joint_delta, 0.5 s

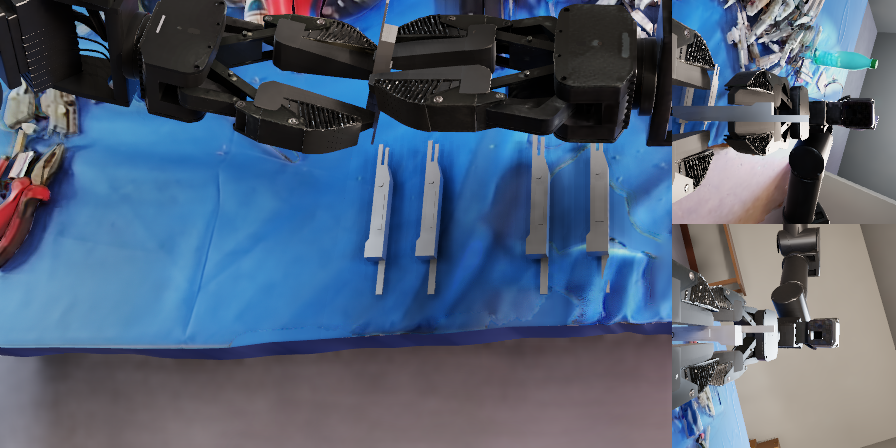R joints -35 -22 29 -75 -47 13 71, 492 22 203, -3 98 19, 97 8 -25, 15. L joints 84 130 71 -89 80 9 -49, 487 48 183, -3 -90 -44, -97 -8 23, 38. Camera 157 -195 708, 36 40 -84, 16 -92 -36

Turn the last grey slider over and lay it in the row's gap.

R500500500500500500500485 L469544356499276497581501
